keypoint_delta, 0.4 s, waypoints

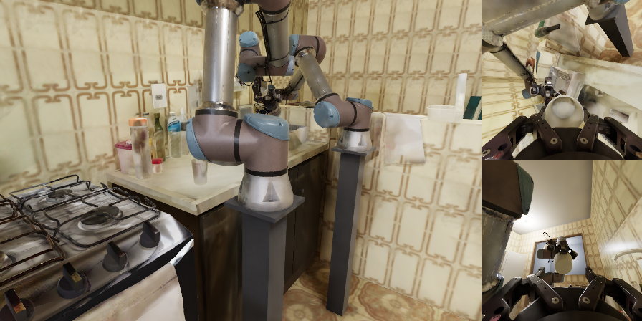R 129 92 1576, -28 -40 -87, -95 3 30, 87. L 95 60 1467, 21 65 73, -17 76 -62, 77. Camera 546, 0 28 96, 100 0 0

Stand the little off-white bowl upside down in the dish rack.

R493499463517463520508456519 L511478517512456542496510485
